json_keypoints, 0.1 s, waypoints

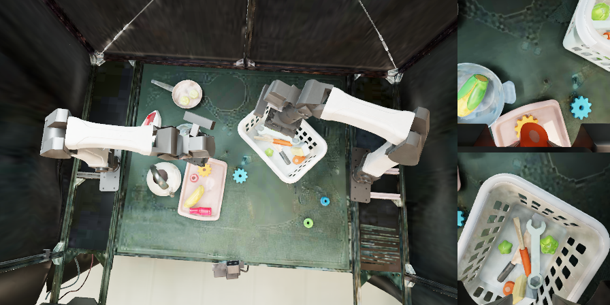R 125 -168 156, 7 19 -98, 95 -31 0, 50. L 14 116 117, 26 -31 -91, -37 -90 20, 29. Camera -155 15 1030, 21 1 -98, 4 -100 0
{"right": {"points": [117.3, -190.5, 273.3, 92.2, -157.1, 155.5, 158.4, -179.0, 155.8]}, "left": {"points": [-17.1, 153.6, 226.7, 4.9, 93.8, 122.1, 23.2, 138.2, 112.1]}}

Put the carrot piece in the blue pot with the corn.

{"right": {"points": [117.1, -191.8, 273.8, 92.2, -157.8, 156.1, 158.6, -179.8, 156.5]}, "left": {"points": [50.4, 208.9, 253.8, 61.0, 146.3, 150.5, 83.6, 170.8, 143.6]}}
